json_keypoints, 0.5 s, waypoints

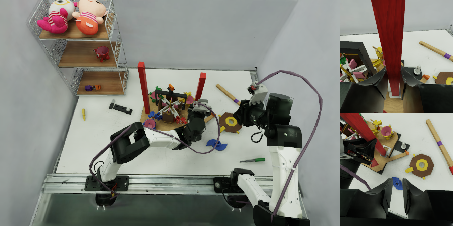R 232 -267 295, 77 30 -56, 31 -95 -8, 20. L 340 -112 189, 99 -12 0, -12 -99 1, 22. Camera -160 31 953, 51 -2 -86, 1 -100 3
{"right": {"points": [140.3, -303.4, 362.8, 226.2, -248.2, 296.6, 238.7, -285.8, 293.4]}, "left": {"points": [220.6, -98.5, 188.3, 337.4, -133.2, 188.9, 342.2, -91.6, 188.5]}}

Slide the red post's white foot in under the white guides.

{"right": {"points": [140.3, -303.3, 362.8, 226.2, -248.1, 296.8, 238.7, -285.5, 293.6]}, "left": {"points": [238.3, -101.3, 190.1, 356.1, -126.3, 190.5, 358.6, -106.5, 190.5]}}
